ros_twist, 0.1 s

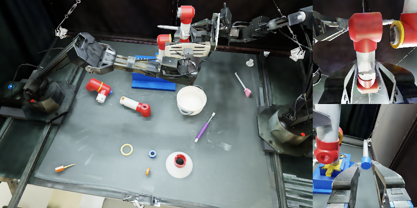R 316 -79 191, 1 100 1, 97 -2 25, 19. L 233 -55 256, 98 17 -3, -17 98 2, 33. Camera -426 -59 777, 53 9 -84, 15 -99 -2

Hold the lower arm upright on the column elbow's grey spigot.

right_twist: {linear: {x: 0.000, y: 0.000, z: 0.000}, angular: {x: 0.00, y: 0.00, z: 0.00}}
right_gripper: {position: 0.000}
left_twist: {linear: {x: -0.009, y: 0.042, z: -0.006}, angular: {x: 0.00, y: 0.00, z: 0.00}}
left_gripper: {position: 0.000}
